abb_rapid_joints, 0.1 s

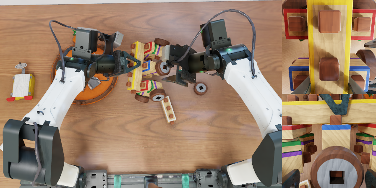R joints 14 95 74 -44 -43 -63, 339 -50 205, 15 74 -66, 99 -10 11, 70. L joints -13 96 65 -23 51 -25, 362 51 192, 23 -83 -51, -18 -55 81, 31. Camera 23 33 887, 32 0 -95, -1 -100 0
T_ROB_R: MoveAbsJ [14.4,94.8,74.2,-43.7,-43.3,-63.2], vmax, fine, tool0;
T_ROB_R: g_MoveTo 70.1;
T_ROB_L: MoveAbsJ [-12.6,95.9,65.1,-22.9,51.3,-25.3], vmax, fine, tool0;
T_ROB_L: g_MoveTo 31.2;

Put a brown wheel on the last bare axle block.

T_ROB_R: MoveAbsJ [9.6,93.7,78.4,-52.9,-44.4,-68.8], vmax, fine, tool0;
T_ROB_R: g_MoveTo 78.1;
T_ROB_L: MoveAbsJ [-12.6,95.9,65.1,-22.9,51.5,-25.3], vmax, fine, tool0;
T_ROB_L: g_MoveTo 0.0;
